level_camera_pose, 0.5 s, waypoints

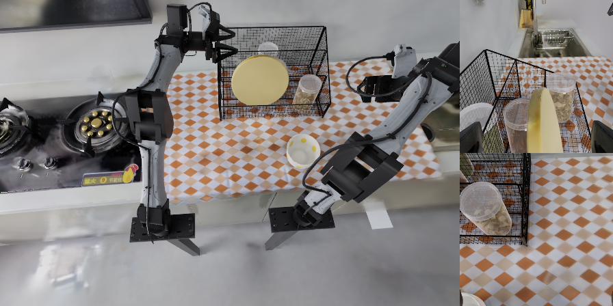R 415 540 487, -6 72 70, 100 2 7, 98. L 1 540 684, 99 12 10, 10 2 -99, 74. Camera 840, -1 89 46, 100 1 0
R604635372494572570600502507098 L500635421599512510510502401074

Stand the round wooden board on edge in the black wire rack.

R604635372494571570600502507098 L499642424597518516517495402075
